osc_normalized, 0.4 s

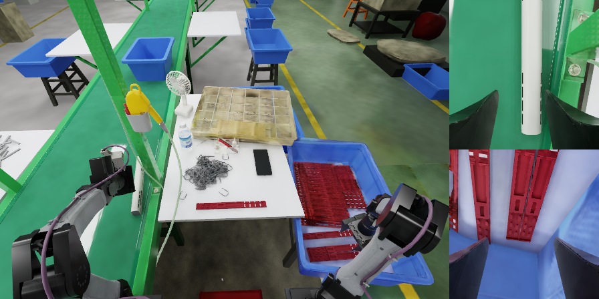R 215 -511 -66, 3 -11 -99, -98 -20 0, 73. L 389 388 105, 71 13 -69, 18 -98 0, 51. Camera -94 0 816, 69 -1 -73, -3 -100 -1

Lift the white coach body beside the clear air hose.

[-0.011, -0.023, -0.242, 0.031, 0.007, -0.111, -0.67, 0.000, 0.000, 0.000, 0.000, 0.000, 0.000, -0.14]
